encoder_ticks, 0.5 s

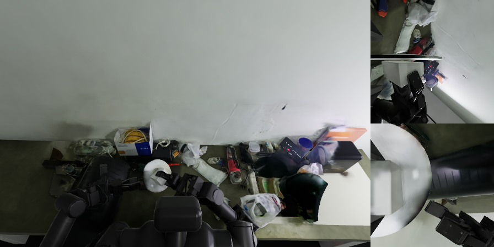R joints -20 -23 40 -141 54 -1 66, 323 97 280, 40 81 -43, 16 40 90, 65. L joints 46 53 54 -139 97 49 -32, 290 213 293, 39 -90 -20, -68 -42 60, 61. Camera -118 -17 1206, 67 -1 -74, 1 -100 2
1824,1789,2508,447,2659,2038,2802,65,2566,2651,2664,469,3157,2607,1688,61

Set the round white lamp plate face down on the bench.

1824,1789,2508,447,2659,2038,2802,24,2569,2654,2727,479,3201,2647,1682,92
